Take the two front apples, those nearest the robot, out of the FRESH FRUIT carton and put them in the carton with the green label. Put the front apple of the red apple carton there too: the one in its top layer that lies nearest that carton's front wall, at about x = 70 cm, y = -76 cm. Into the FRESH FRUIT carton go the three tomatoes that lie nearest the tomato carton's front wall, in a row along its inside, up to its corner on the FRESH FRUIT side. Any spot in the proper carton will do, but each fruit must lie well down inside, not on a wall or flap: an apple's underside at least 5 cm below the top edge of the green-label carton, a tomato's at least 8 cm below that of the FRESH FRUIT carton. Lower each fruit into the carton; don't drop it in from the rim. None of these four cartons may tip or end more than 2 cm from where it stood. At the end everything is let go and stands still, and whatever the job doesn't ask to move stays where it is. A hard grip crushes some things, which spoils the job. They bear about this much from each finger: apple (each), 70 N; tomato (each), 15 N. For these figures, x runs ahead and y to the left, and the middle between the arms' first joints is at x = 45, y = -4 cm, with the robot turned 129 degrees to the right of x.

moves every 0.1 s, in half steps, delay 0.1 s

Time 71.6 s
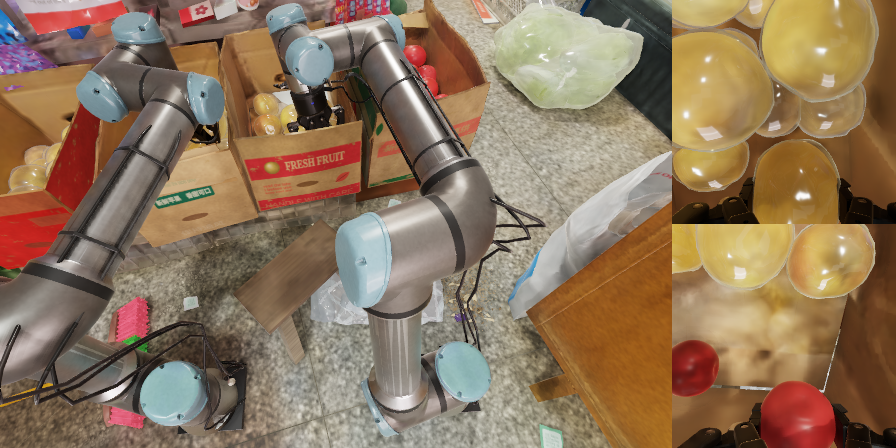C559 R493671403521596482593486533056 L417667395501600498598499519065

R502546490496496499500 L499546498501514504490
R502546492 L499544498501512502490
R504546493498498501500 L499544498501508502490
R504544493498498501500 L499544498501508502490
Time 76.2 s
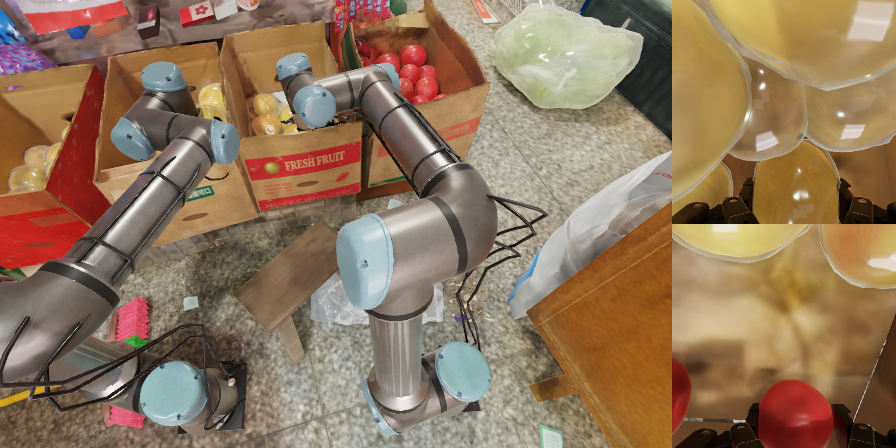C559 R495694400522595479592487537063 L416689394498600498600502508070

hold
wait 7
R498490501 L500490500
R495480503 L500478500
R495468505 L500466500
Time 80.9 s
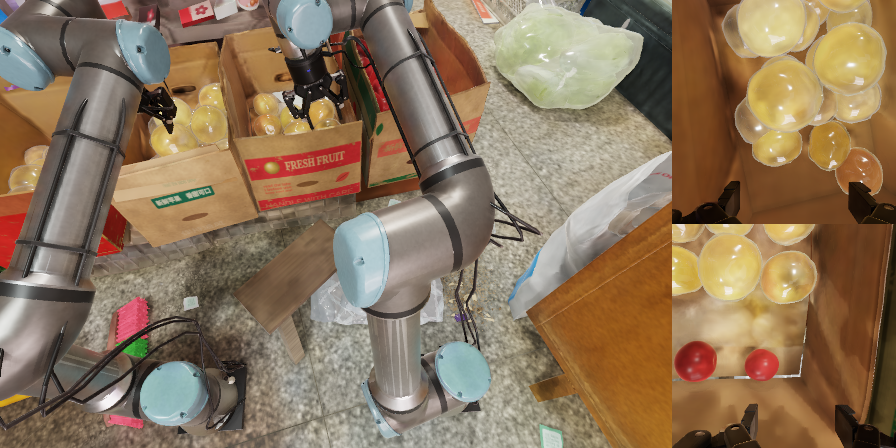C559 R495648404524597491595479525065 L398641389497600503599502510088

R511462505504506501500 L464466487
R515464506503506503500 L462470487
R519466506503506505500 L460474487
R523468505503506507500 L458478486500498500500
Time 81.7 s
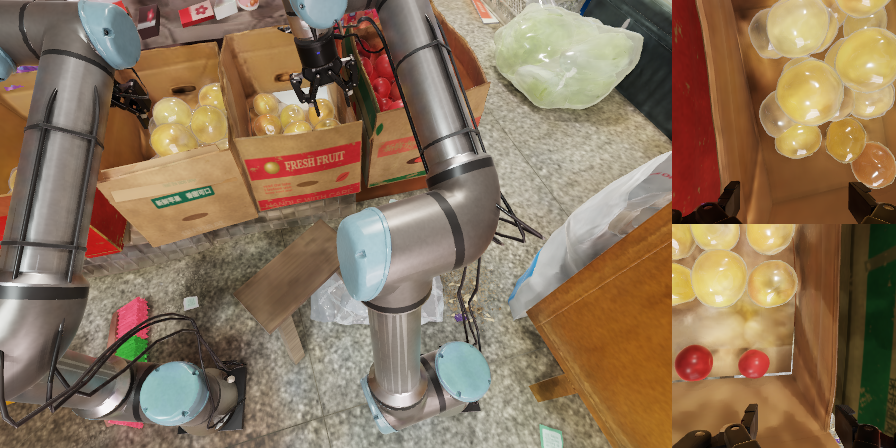C559 R500639405520598492596482520065 L389635386497600503599503510088

R530470505502508511500 L456484486
R534474506501508513500 L457486484
R536478504499506514500 L455490483
R538480505499506514500 L455492483
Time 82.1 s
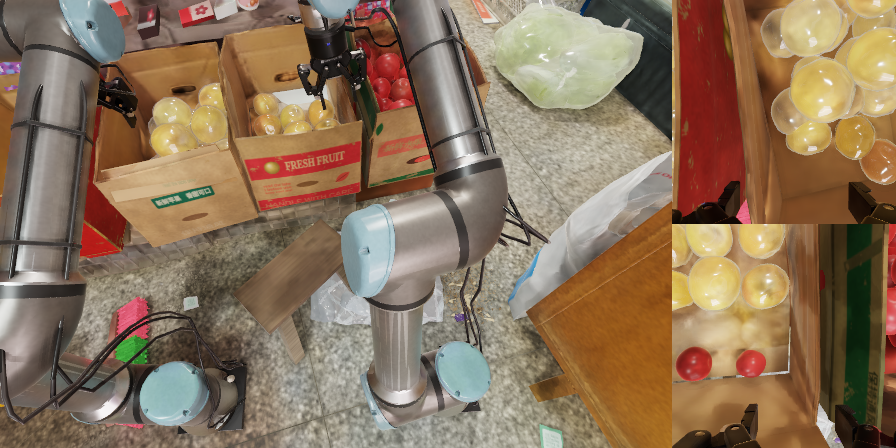C559 R503635406516598492598486516065 L384632384497600503599503511088

R538482505499506514500 L453492483499498498500
R538482505499506514500 L453492483
R538482505499508514500 L452492485
R538484505499508514500 L454492485
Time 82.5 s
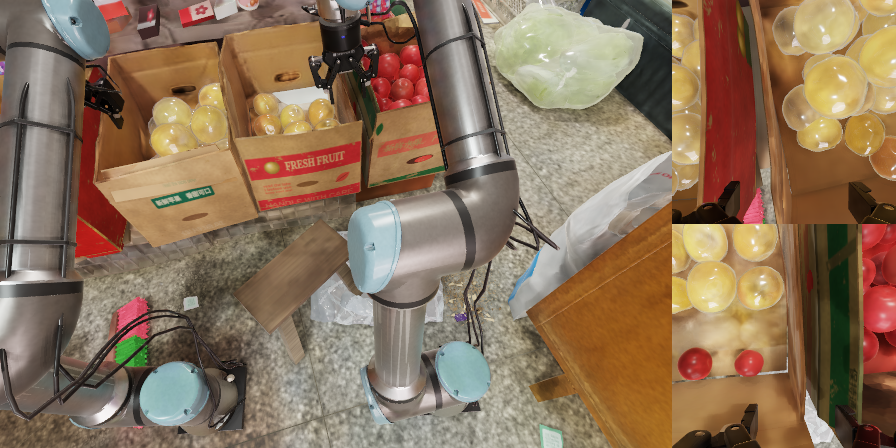C559 R508633407510599492599492514065 L378631382498600503599502511088

R540486505497508514500 L454494485
R540490503496506516500 L455496483
R542492504496506516500 L453496483
R542492504498506516500 L453496483
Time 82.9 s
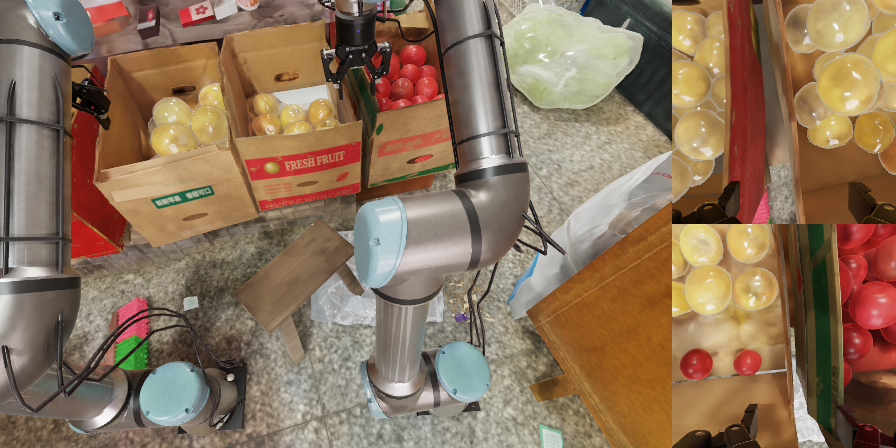C559 R513631407504599490599498511065 L373630380498600503599502511088

R542492504498506516500 L453496483
R542494506496506516500 L453498483
R542494506496506516500 L452498485
R540494505496506516500 L452498485
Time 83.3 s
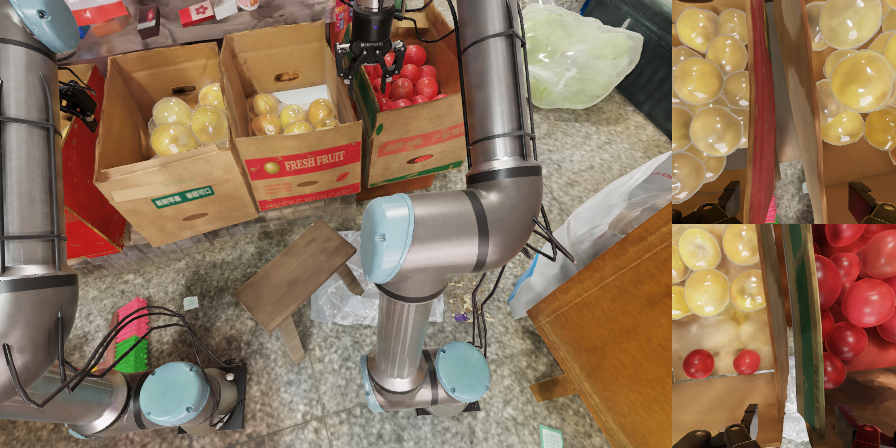C559 R518630408497599489600504508065 L367630378498600503599502511088

R540496505496506516500 L452500485499500498500
R540498505496506518500 L453502483
R542502504496506518500 L453504483
R542502504496506518500 L453504483
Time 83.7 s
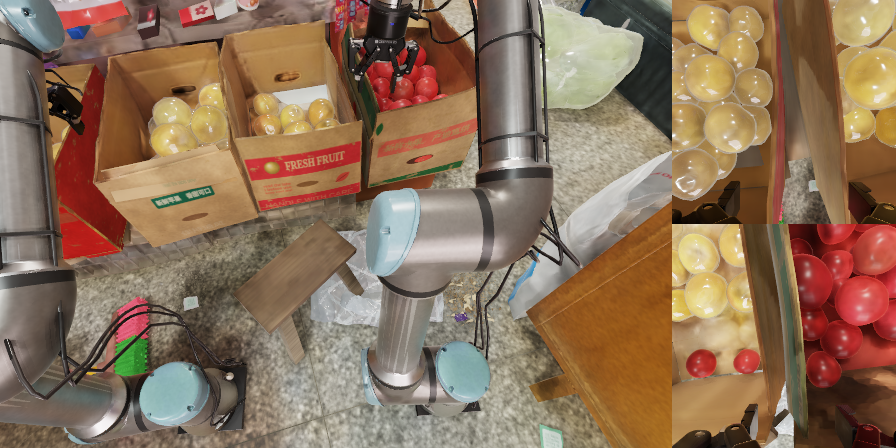C559 R523630408490599488599511506065 L362630376498600503599501511088

R542504504496504518500 L453506483498498500500
R542504506496504518500 L453506483
R542504506496504518500 L455506483
R540510505494502515500 L454508485
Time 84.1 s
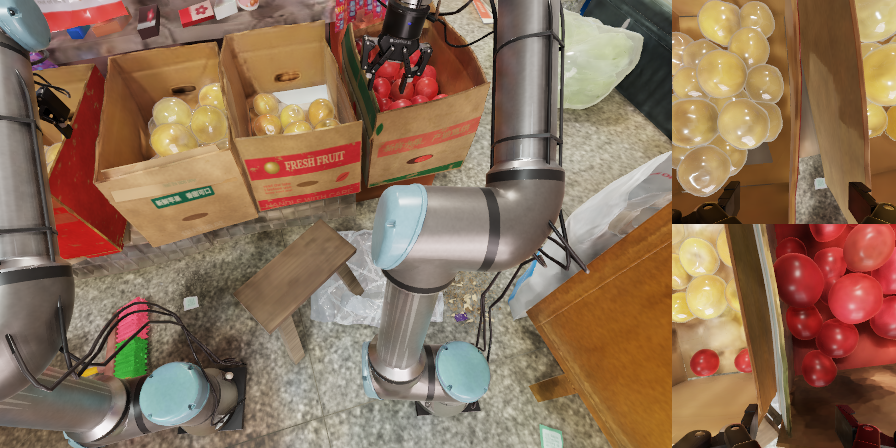C559 R528630409483598487598518504065 L356630374499600502599501512088

R538514505494502515500 L454510485498498500500
R536520504494500515500 L454512485
R534524506494500517500 L452512485
R534526506494500517500 L452514485500498498500
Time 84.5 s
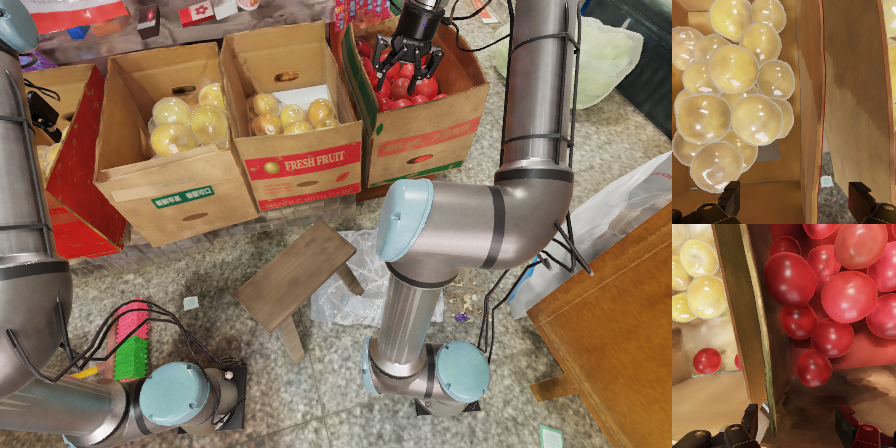C559 R533631409476596485597524502065 L351631372499600501599501512088

R528530504492498515500 L454516485
R524534504493496513500 L456520486499496498500
R518538504493496511500 L456522486
R515544506493494511500 L456524486
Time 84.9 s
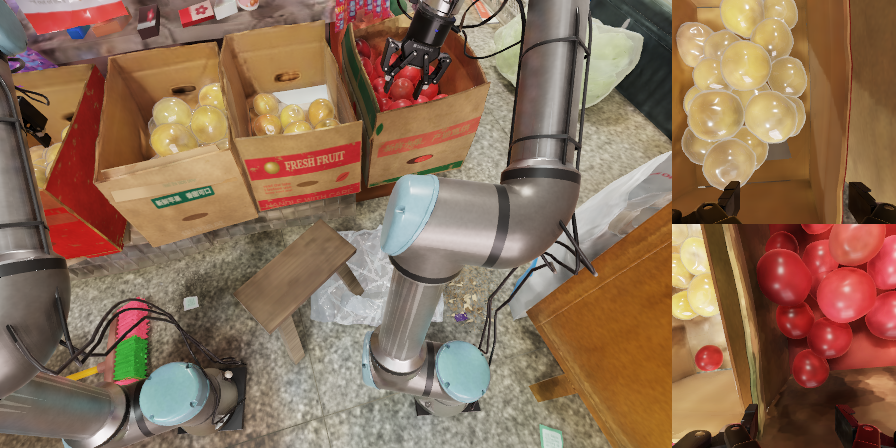C559 R536634410471594482595530502065 L345632370499600502599500513088

R513544505493494511500 L456524486
R513546505493494511500 L456526486
R513546505494494509500 L458526486500498500500
R511546505494494509500 L458526486
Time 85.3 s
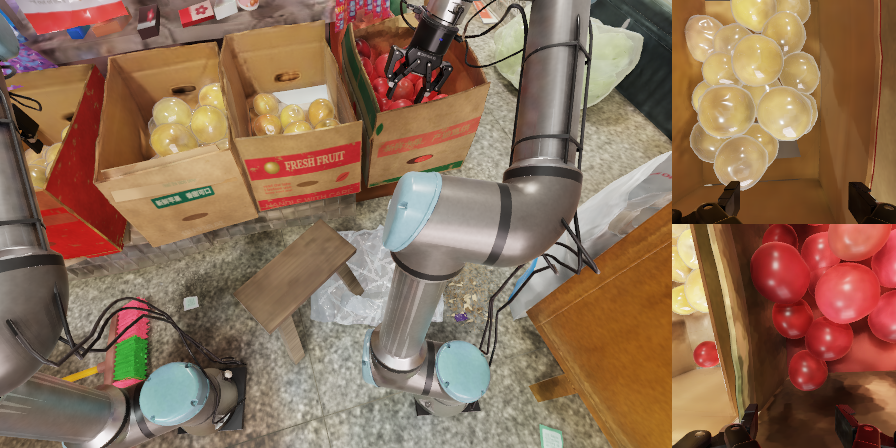C559 R538639410467592479594534504065 L340635369500600501599500514088

R507546506494492507500 L460528487500496500500
R505546505494492507500 L460528487
R503546505495492505500 L462528487
R501544504495492505500 L464528487498496500500
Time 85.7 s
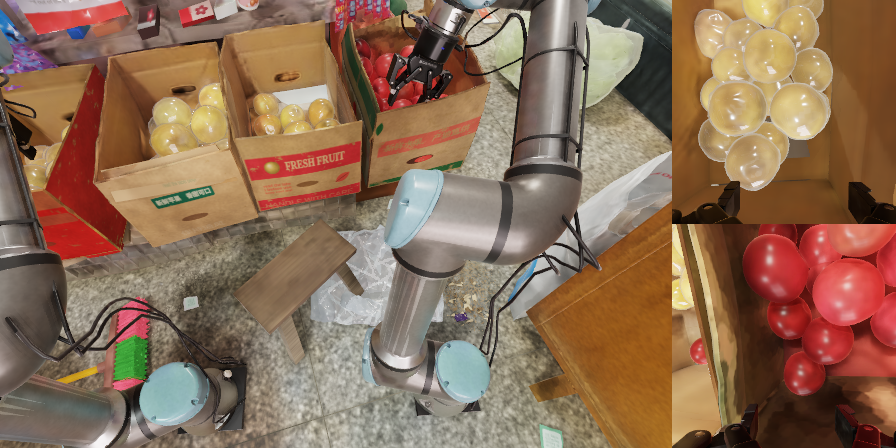C559 R539644410465591476593537506065 L335638367500600501599500515088

R501540504495492503500 L466526488
R501538504495494503500 L469524491
R501534502495494503500 L471522491
R500532502495494503500 L475520492
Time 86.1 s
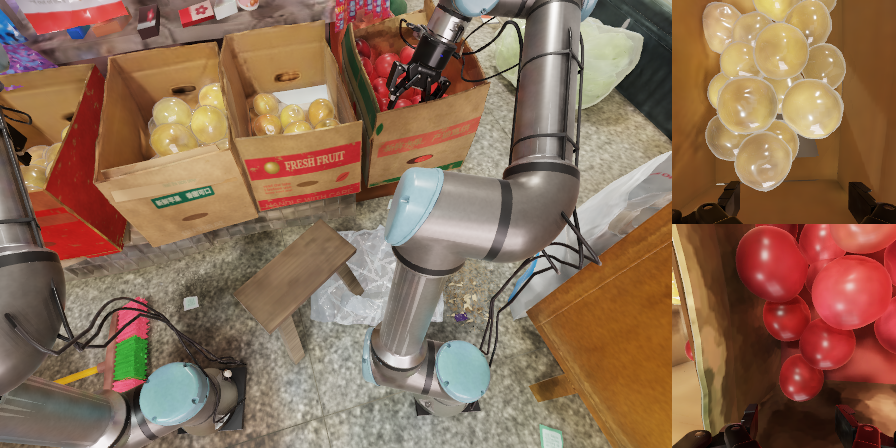C559 R539649411464590473592539508065 L331641366500600501599500516088

R500528502497496503500 L477518493
R500526502497496503500 L479518493498498500500
R500522502 L483514494
R500522502 L483514494
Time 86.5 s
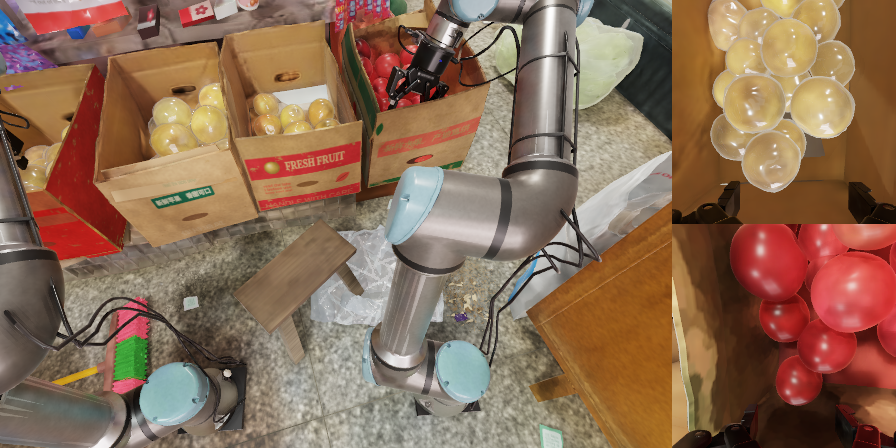C559 R539652411464589471591540509065 L329643365500600500599500517088

R501520504498496501500 L484512496
R501518504 L486512497
R499518504 L486512497
R500516502 L488510497
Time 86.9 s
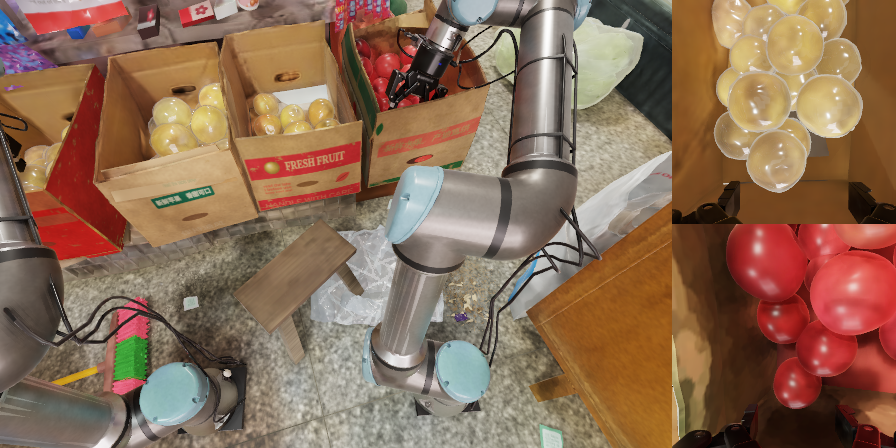C559 R539653411464588470591541510065 L327644364500600500598500517088

R500516502498498501500 L488510497
R500514502 L490510498
R500514502 L491510496500498500500
R500512502 L491508496
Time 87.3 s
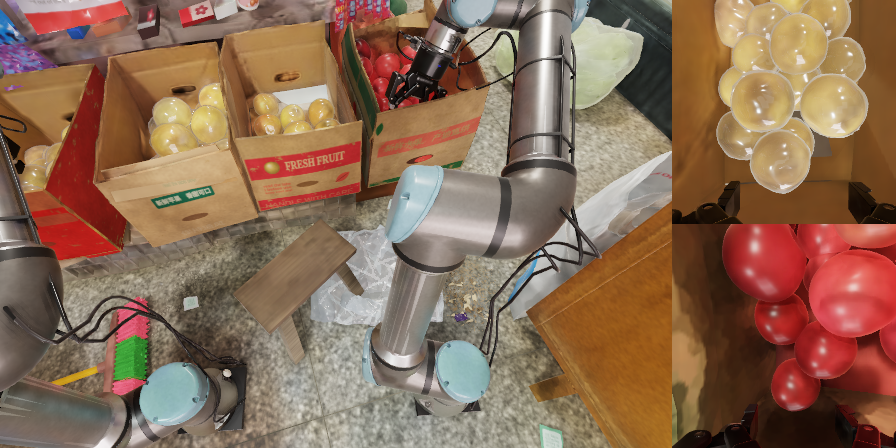C559 R539655411464588469591541510065 L326645364500600500598500517088

R500512502498498501500 L493508496
R500512502 L492508498
R500512502 L492508498
R500512502 L492506498
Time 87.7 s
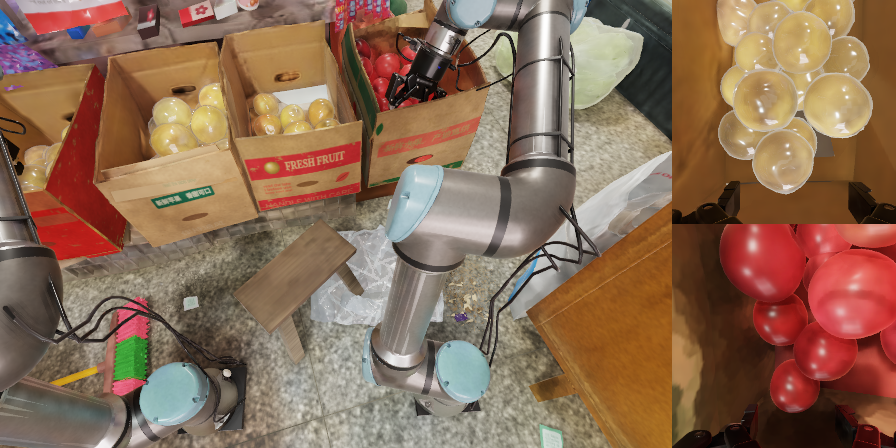C559 R539656411464588469590541511065 L325645363500600500598500518088

R500512502 L492508498
R500512502498498501500 L492508498
R500512502 L492508498
R500512502 L492508498
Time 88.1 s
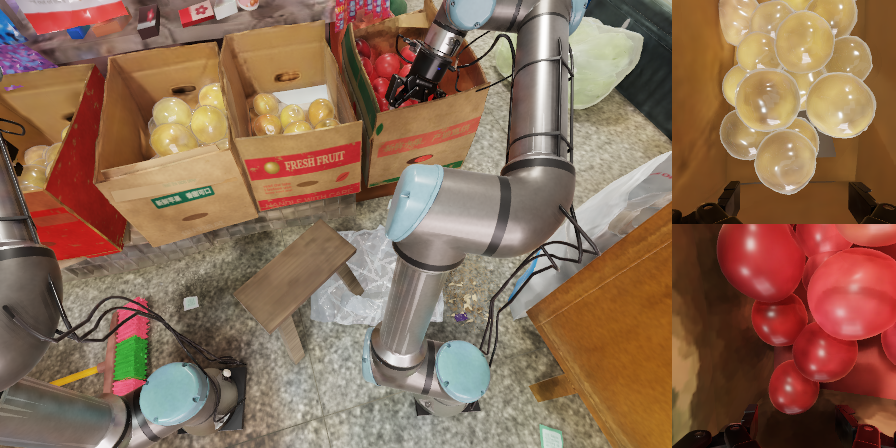C559 R539657411463587468590542511065 L324646363500600500598500518088

R500510502 L494506499
R500508500 L494506499
R500506500 L496504499
R500506502 L498504500
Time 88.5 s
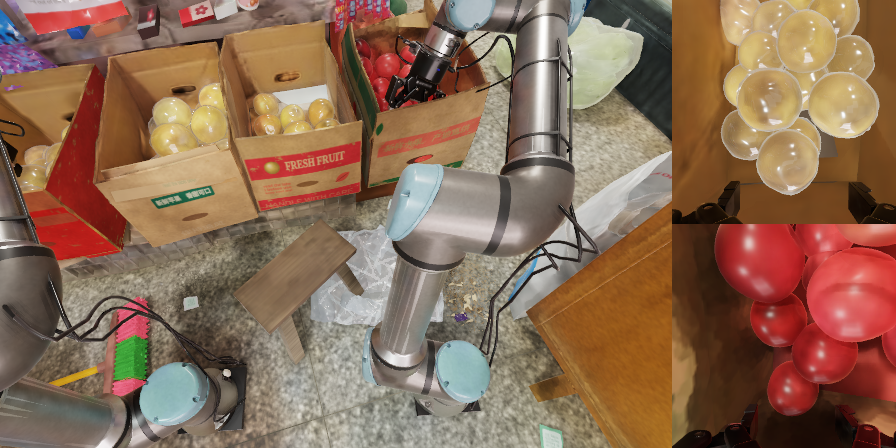C559 R539657411463587468590542511065 L324646363500600500598500518088

R500504502
R500504502
hold
hold
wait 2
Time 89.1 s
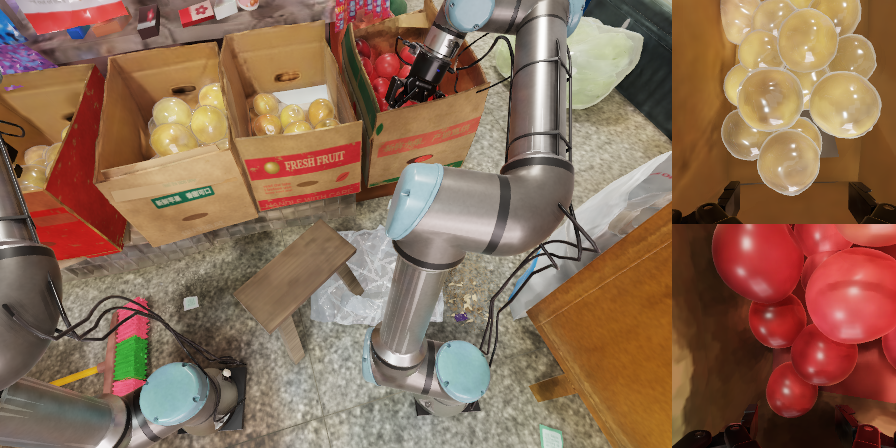C559 R539658411463587467590542511065 L323647363500600500598500518088

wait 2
R498500500500498500494
R498500500500498500494
R500500500500500500494
R500498500
hold
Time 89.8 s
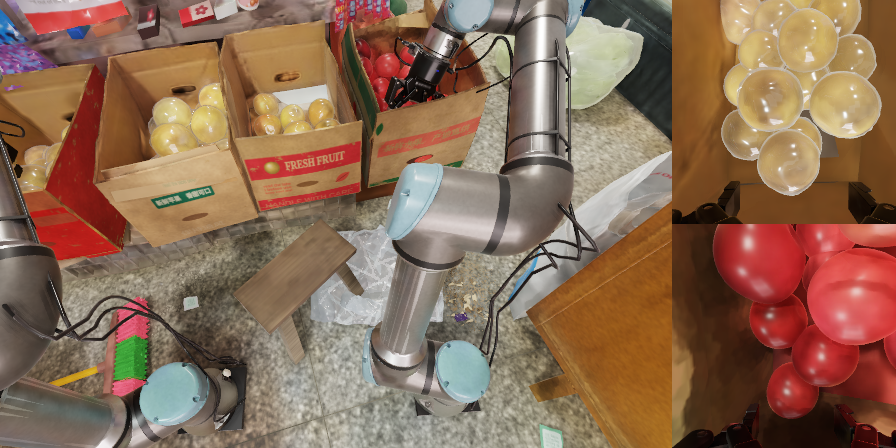C559 R539658411463587467590542512062 L323647363500600500598500518088

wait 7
R497510495 L500510500
R492520492 L498522500
R489530487 L498534501
R485536484 L498544501
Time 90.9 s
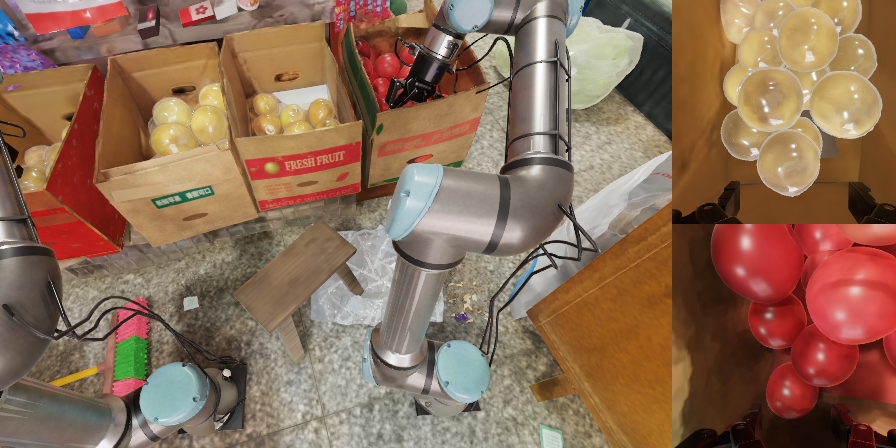C559 R539659411463587467590542511060 L323648363500600500598500518088

R481538483 L498548501
R481540483 L498550501
R481540483 L496550501
R481538483 L496546501
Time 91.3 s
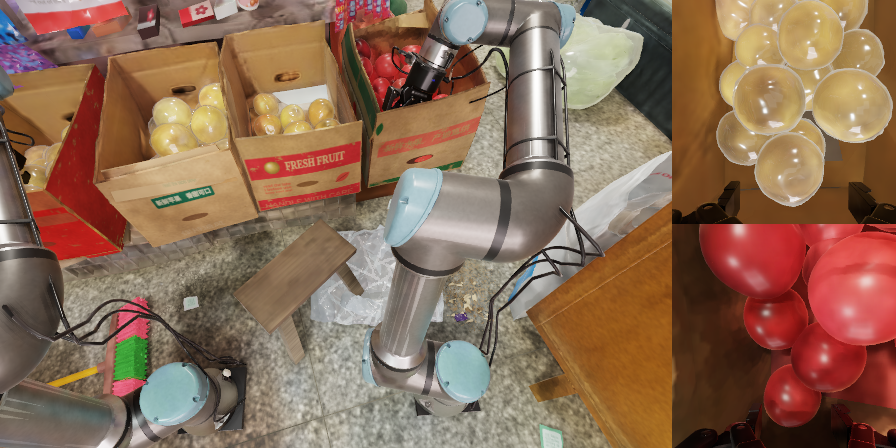C559 R537663409463587467590542511060 L323653363500600500598500518088

R485530486 L496538501
R486528489 L498536500
R486526489 L498532500
R488526489 L499532498
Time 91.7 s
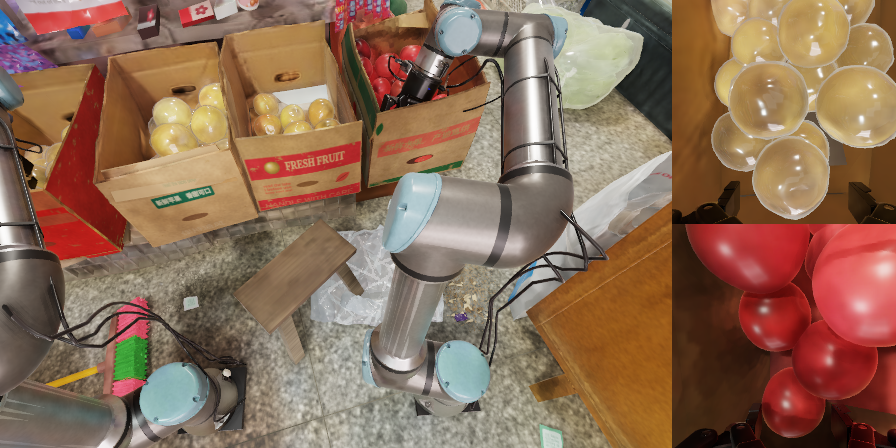C559 R535667408463587467590542511060 L323658364500600500598500518088

R488524489 L499530498
R488522491 L499528498
R490520491 L499526498
R490518491 L498524500
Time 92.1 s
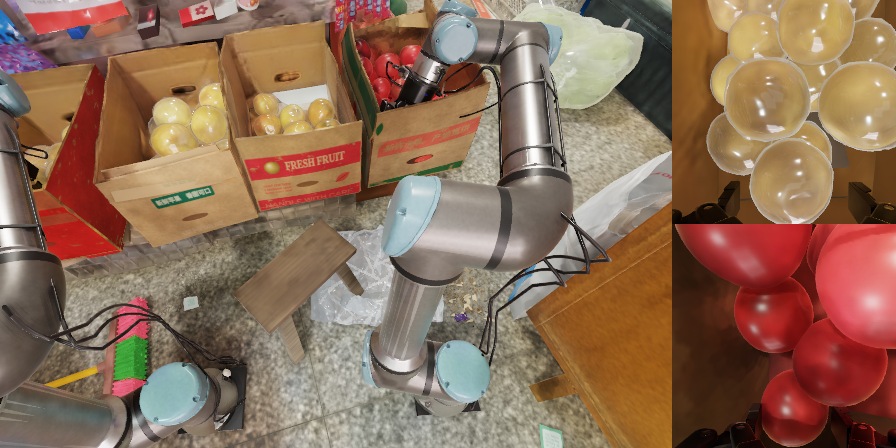C559 R534670406463587467590542511060 L323662364500600500598500518088

R492518492 L498522500
R492516492 L498520500
R491514494 L499518498
R493512494 L499516498
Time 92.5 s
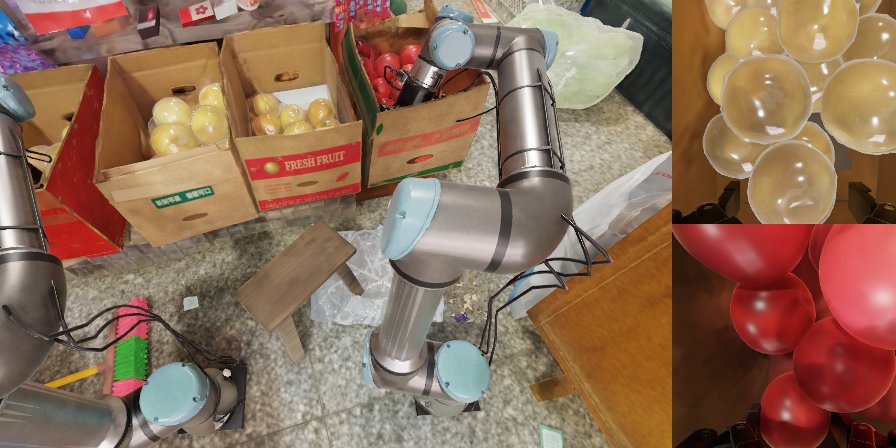C559 R533672406463587467590542511060 L323664364500600500598500518088

R493512494 L499514498
R493510494 L499512498
R495510495 L499512498
R495508497 L500510498
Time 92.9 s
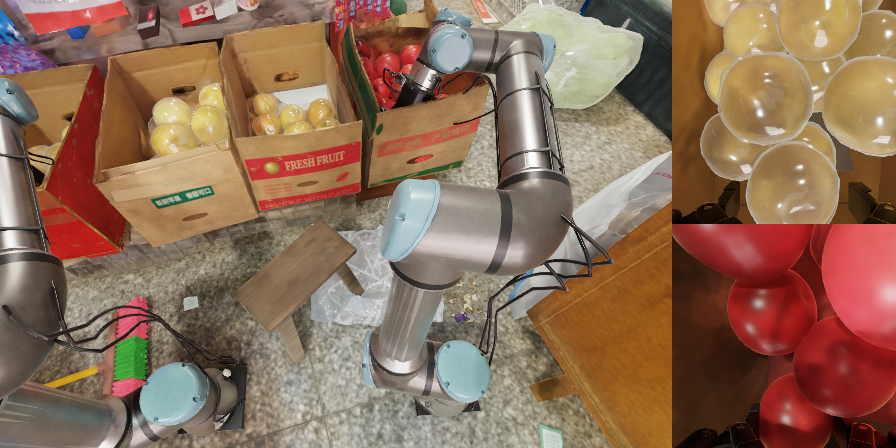C559 R533674405463587467590542511060 L323666364500600500598500518088

R495508497 L500510498
R495508497 L500510500
R495508497 L498510500
R495506497 L498510500
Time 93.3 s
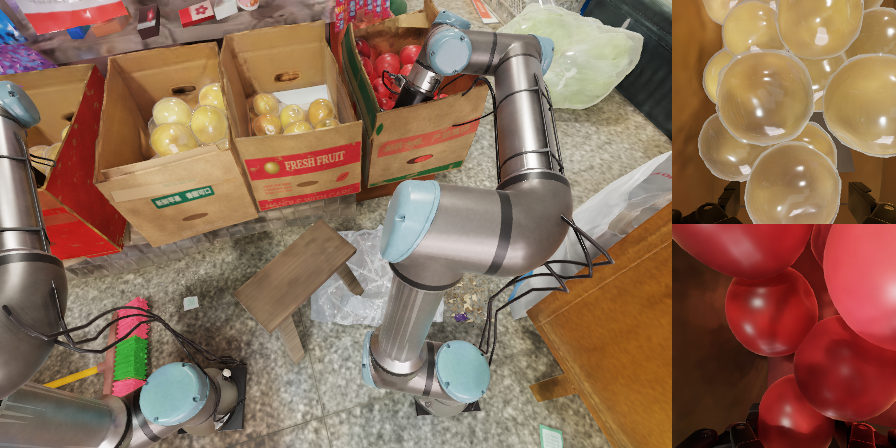C559 R532675405463587467590542511060 L323667363500600500598500518088

R495506497 L498510500
R495506497 L498510500
R495506495 L500510500
R495508495 L500510498
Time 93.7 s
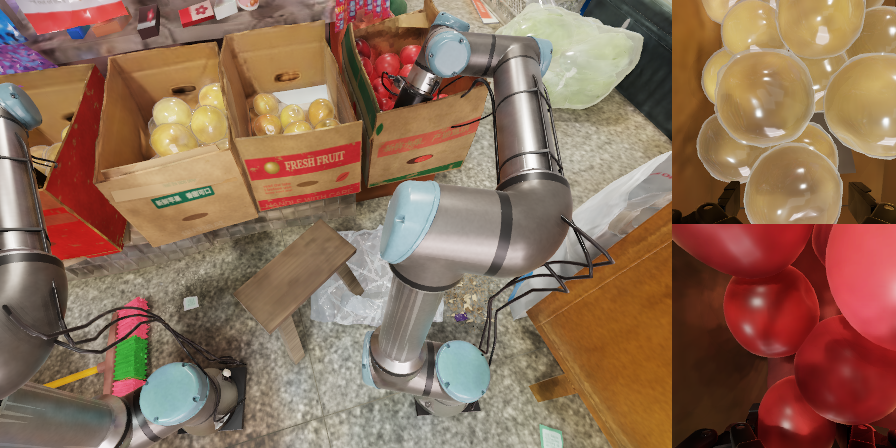C559 R532676405463587467590542511060 L323668364500600500598500518088

R495506495 L500508498
R497506497 L500506498
R497504497 L498504500
hold
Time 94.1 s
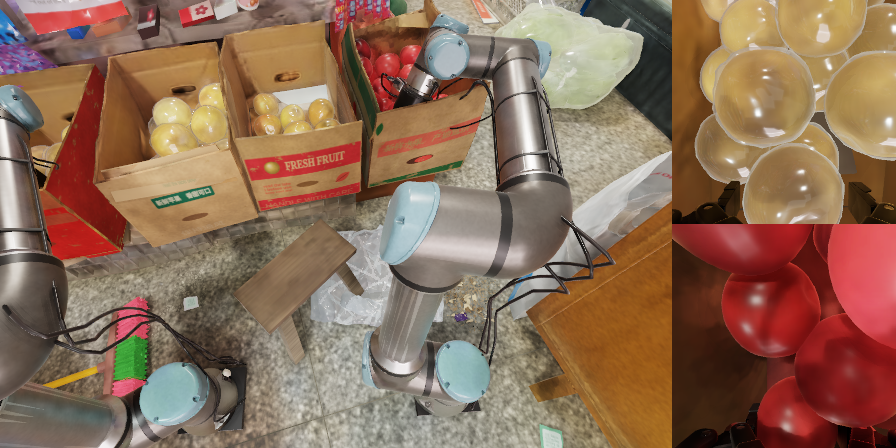C559 R532676404463587467590542511060 L323669363500600500598500518088

hold
hold
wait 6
R500500500502500500491 L502500500500498500460
R500500500502500500491 L502500500500498500460
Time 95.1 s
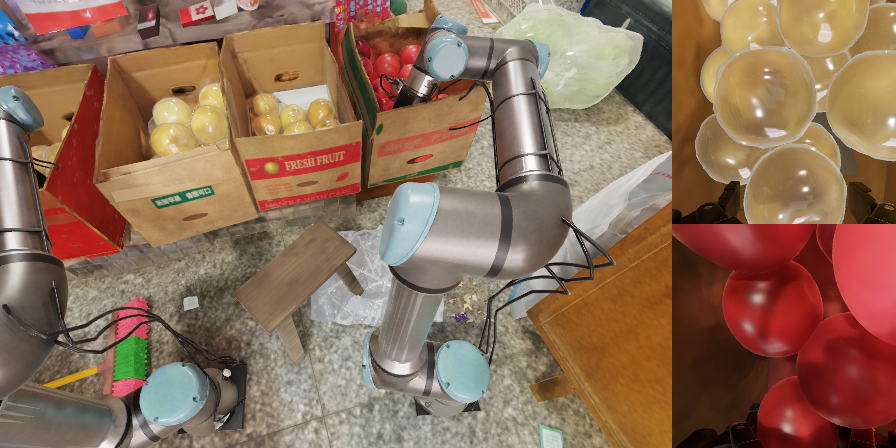C559 R531677404463587467590542511060 L323669363500600500598500518088

R502500500500500500491 L502500500500498500460
R502500500
R502500500500500500495 L502500500500500500460
L502500500500500500460
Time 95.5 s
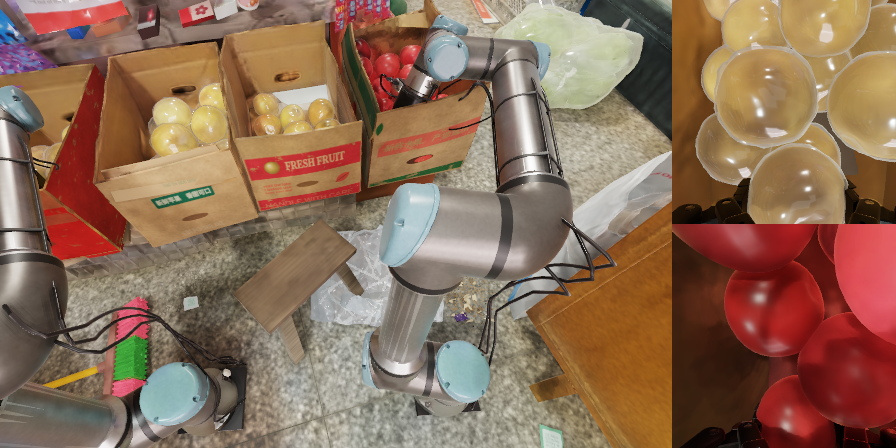C559 R531676404463587468590542511052 L323669363500600500598500519071

L500500500500502500460
L500498500500502500460
L500498498
hold
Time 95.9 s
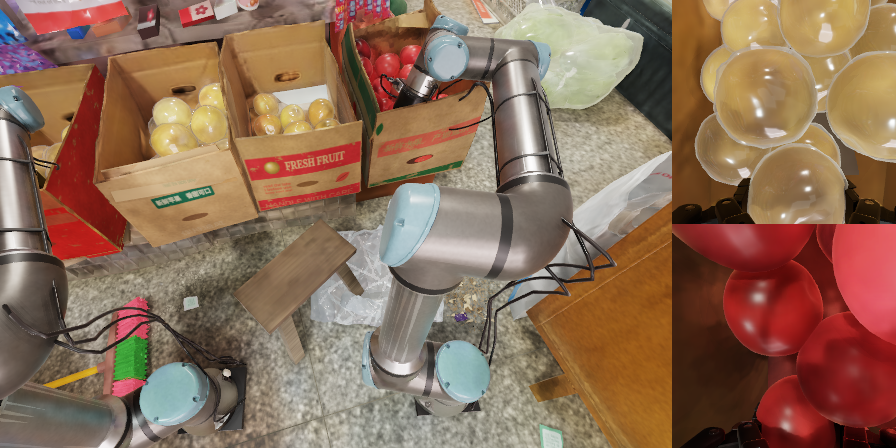C559 R531676404463587468590542511052 L323669363500600500598500519071

hold
hold
R501488502 L500488500
R501476502 L502476500
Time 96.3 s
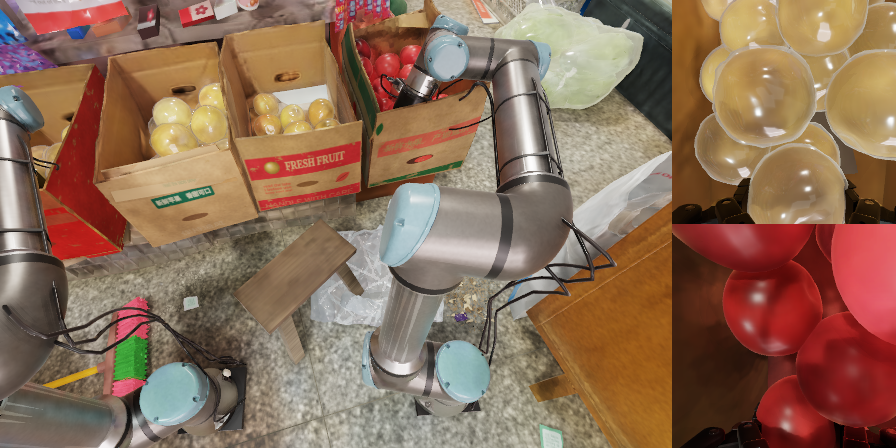C559 R531676404463587468590542512052 L323669363500600500598500518071

R503466503 L502464500500498498490
R505458505 L503456503
R505454505500502498500 L503452503
R507454506 L503452503
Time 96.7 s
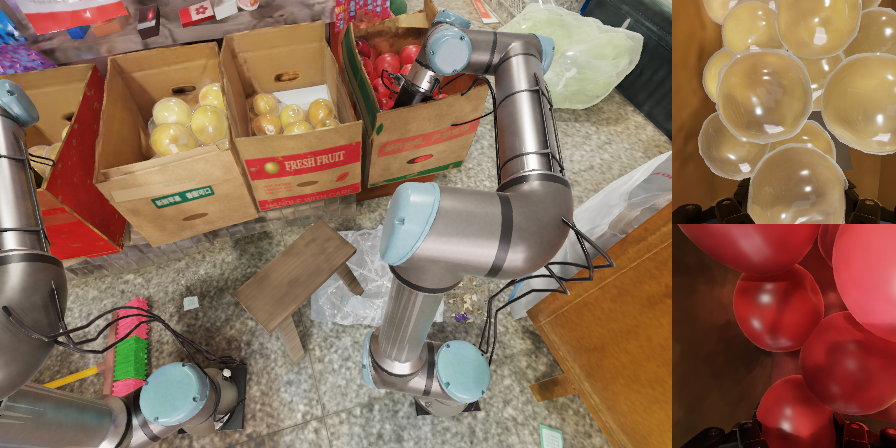C559 R532673404463587468590542511052 L323665363500600500598500518071

R507452504 L503452503
R507454504 L503454503500500498490
R509454504500504498500 L510454502501500496490
R511454507503506497500 L514456503501502494490
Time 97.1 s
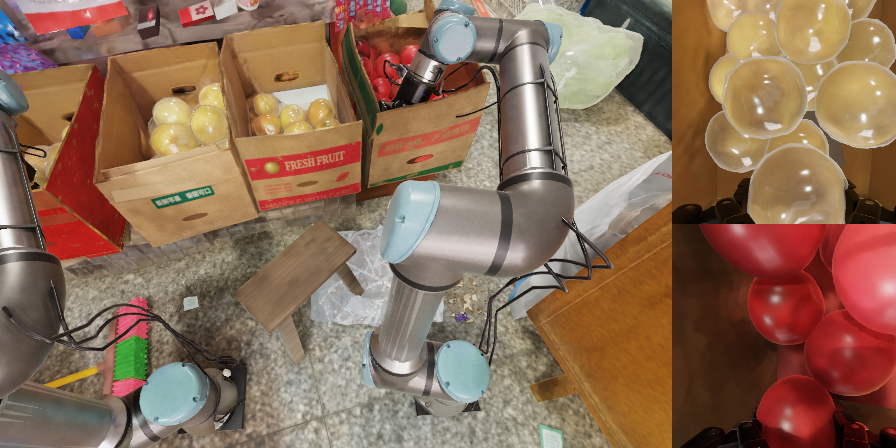C559 R533667405464588468590541511052 L324659363501600500598499519071

R512454509503508497500 L519456505500502492490
R514454509503508495500 L521458505500502492490
R516454510503508495500 L523458505500502492490
R518454510503508495500 L523458505500502492490
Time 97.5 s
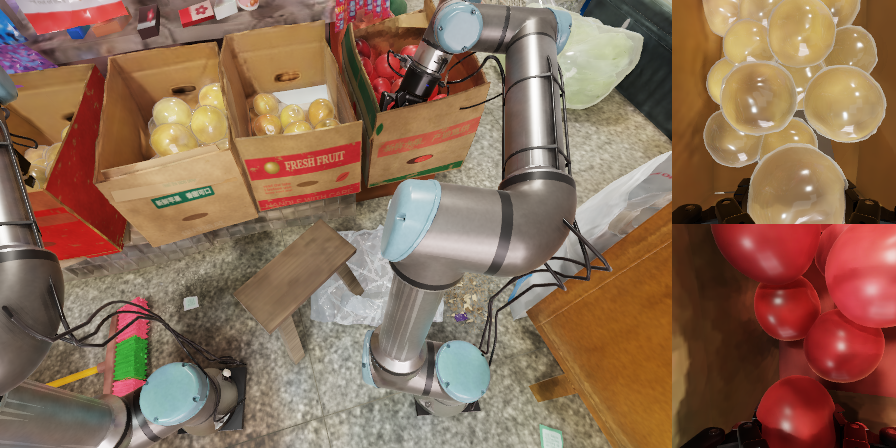C559 R534662406464588470591540509052 L326654363504600500598496518071

R518456510503510497500 L523458505500502492490
R518456510503510497500 L524458504502502492490
R516456510503510497500 L525458506502500492490
R512456509503508497500 L525460506502500492490
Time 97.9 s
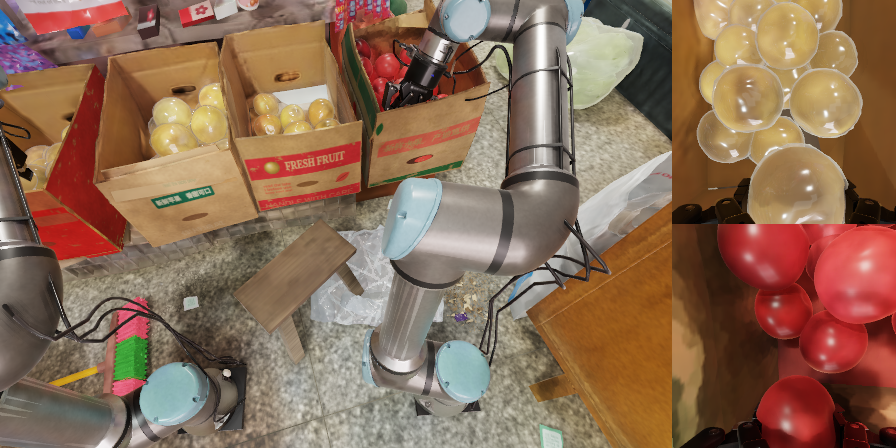C559 R536657407465590473592538506052 L329649364507600500598493517071

R510454509503508495500 L527460506499500494490
R510454509503508495500 L527460506499500494490
R510454509503508495500 L529460507499502494490
R510454509503508495500 L529460507499502494490
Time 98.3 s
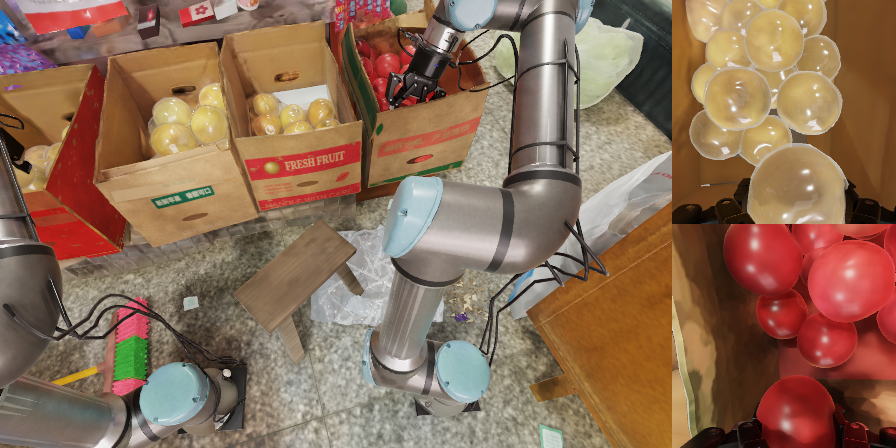C559 R538651408466591475593536503052 L332644364510600501598490516071

R504454507503508497500 L529462507499502494490
R499454506505508497500 L531464507
R493454504505506497500 L531464507
R489454504505506497500 L531464507499500496490
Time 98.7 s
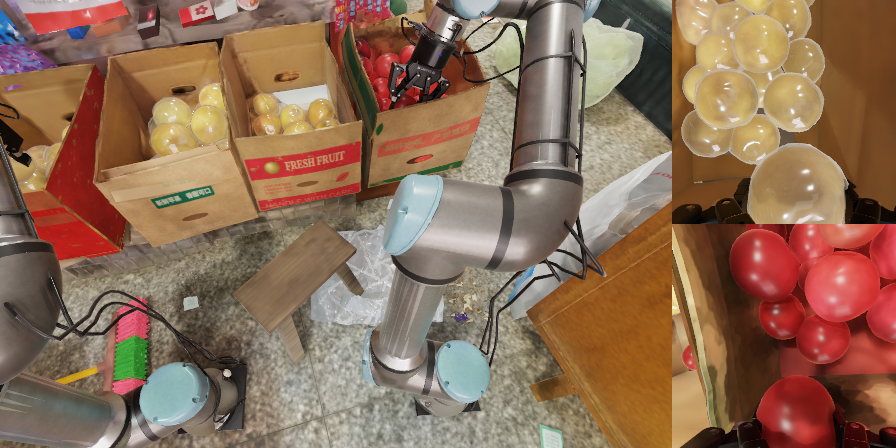C559 R539646409467592477594534501052 L336639365512599500598488515071

R487452503507506497500 L531464509
R485454503507506497500 L531464509
R482456500507504497500 L533464510499500498490
R476458498507504497500 L533466510
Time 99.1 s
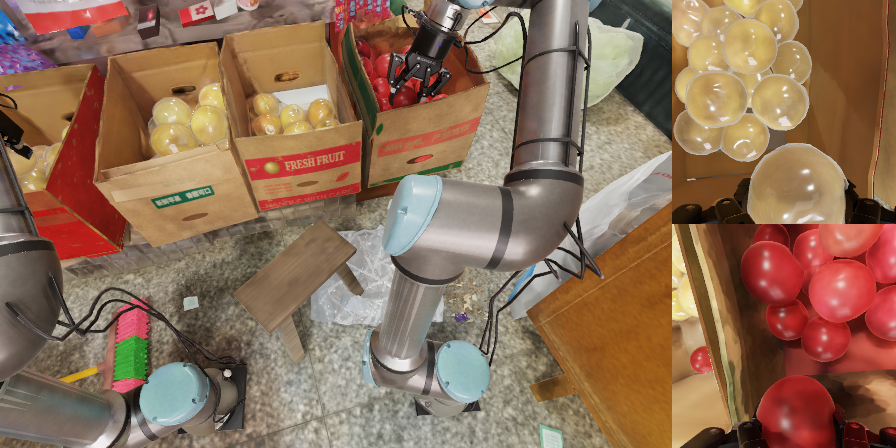C559 R538640410467592480594533499052 L340635365514599500598487515071

R472458496506502499500 L535466510
R468458495506502499500 L535466510496502499490
R467458492506502499500 L535468510
R467458492506502499500 L535468510
